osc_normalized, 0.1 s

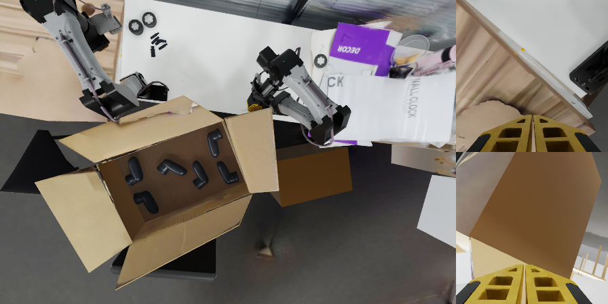R -36 -162 160, -68 44 -58, -26 -89 -38, 0. L 125 403 190, 1 10 -99, -74 -67 -8, 0. Camera -115 -35 942, -13 -7 -99, 11 -99 6

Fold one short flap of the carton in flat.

[0.000, 0.000, 0.002, 0.000, 0.000, 0.000, 1.00, 0.000, 0.000, 0.000, 0.003, 0.000, -0.002, 1.00]
